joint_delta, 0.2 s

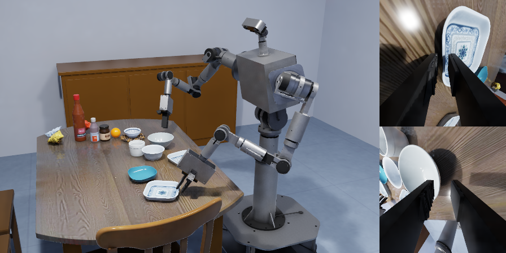R joints 113 -59 -68 -105 61 101 54, 370 -347 95, 23 39 -89, -45 -77 -45, 26. L joints 55 92 -80 -99 -6 82 -102, 479 271 38, 49 -24 -84, 75 -38 54, 16. Camera 949 1680 858, -32 -88 -34, -94 34 0

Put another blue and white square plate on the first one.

R506501498501497503504501 L496503500532502474501496
